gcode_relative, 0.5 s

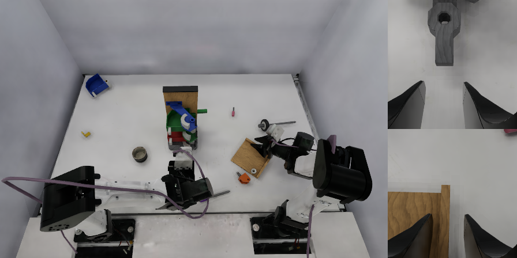R 323 -262 46, 63 74 -24, 78 -61 16, 27. L 192 37 77, 87 0 -50, 1 -100 0, 33. Camera -109 9 852, 53 -2 -85, -2 -100 1

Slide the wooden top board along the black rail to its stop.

T1 G91 G1 X0.2 Y-0.5 Z0.0 A0.2 B-0.1 C-0.2 S26.5
T2 G91 G1 X0.0 Y0.0 Z0.0 A0.0 B0.0 C0.0 S33.0
